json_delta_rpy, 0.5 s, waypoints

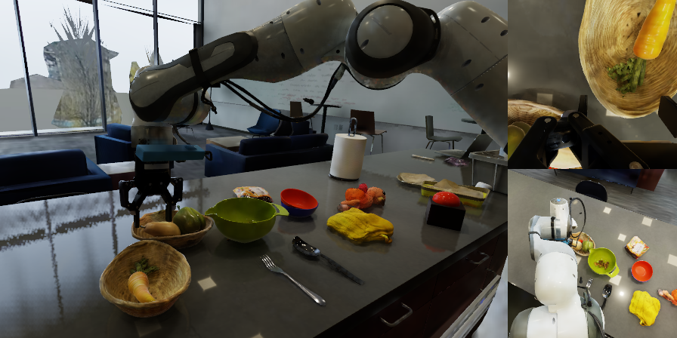R 603 395 130, -20 8 -98, -3 100 9, 71. Camera -24 608 446, 75 -60 -27, -61 -79 5

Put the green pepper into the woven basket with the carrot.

{"arm": {"position": {"x": 105.7, "y": -144.0, "z": 9.9}, "rotation": {"roll": -0.6, "pitch": -10.8, "yaw": 19.4}, "grip": 0.98}}
